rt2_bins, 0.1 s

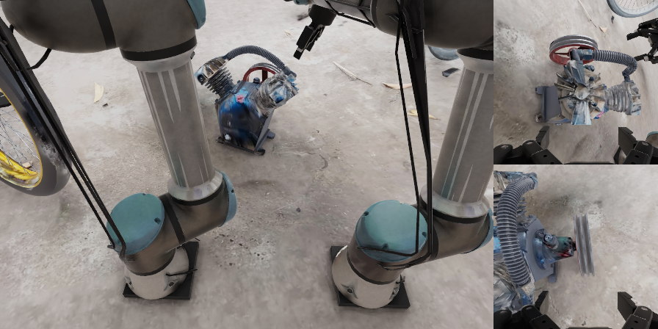R 614 -121 265, 2 34 -94, 88 -46 -15, 88. L 513 230 281, -4 -73 -68, -33 -63 70, 88. Camera -338 5 751, 69 4 -72, 4 -100 -2

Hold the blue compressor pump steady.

0 129 129 125 129 128 131 0 128 128 128 128 128 128 0
